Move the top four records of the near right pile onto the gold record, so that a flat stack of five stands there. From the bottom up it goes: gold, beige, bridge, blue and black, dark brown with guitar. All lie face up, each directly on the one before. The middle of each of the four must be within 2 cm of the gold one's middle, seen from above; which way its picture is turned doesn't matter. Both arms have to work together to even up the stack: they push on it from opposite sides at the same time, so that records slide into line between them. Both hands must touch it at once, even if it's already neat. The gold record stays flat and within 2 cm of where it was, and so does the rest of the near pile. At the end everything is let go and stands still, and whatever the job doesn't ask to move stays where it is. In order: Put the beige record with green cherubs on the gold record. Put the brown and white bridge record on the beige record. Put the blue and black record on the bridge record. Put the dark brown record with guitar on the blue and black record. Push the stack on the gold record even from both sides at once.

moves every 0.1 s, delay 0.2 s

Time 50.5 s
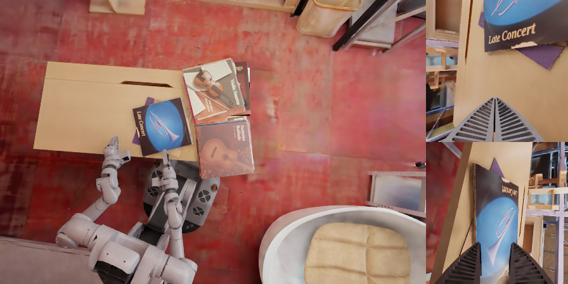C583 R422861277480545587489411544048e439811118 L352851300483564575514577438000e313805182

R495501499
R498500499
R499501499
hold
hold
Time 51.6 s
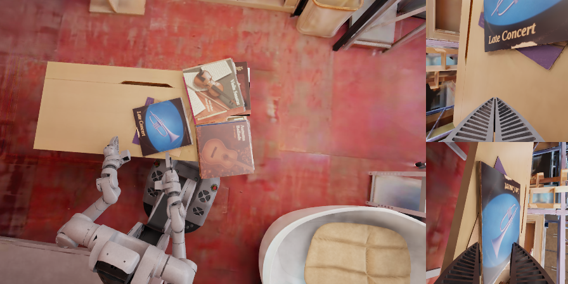C583 R432861269482547586489412546055e443808111 L352851300483564575514577438000e313805182

R545502460497502499511
R544501461496502499508
R544502462496502499511
R545502463497502499509
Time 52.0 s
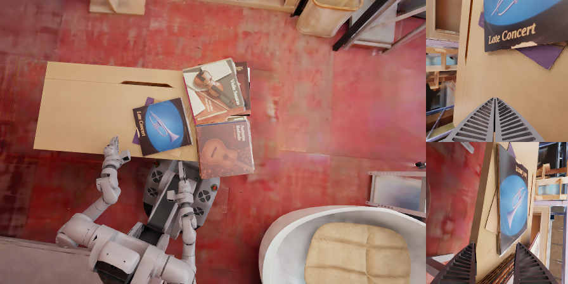C583 R451861254485551584491414551068e451801099 L352851300483564575514577438000e313805182

R547503467496502499514e527481480
R549504472495502499510e529486485
R554505482495501499516
R555508488495501499513
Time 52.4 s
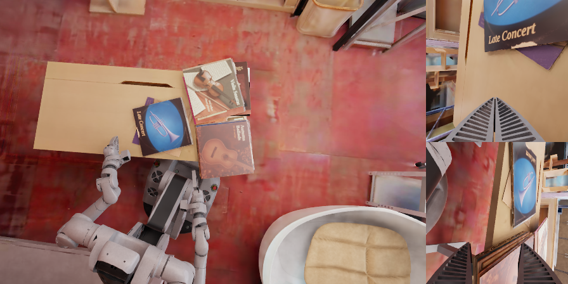C583 R471862241489556582492417555083e461795092 L352851300483564575514577438000e313805182

R557509499494501498518
R558508507494501499514
R558507513496501498516
R557508515496501498511
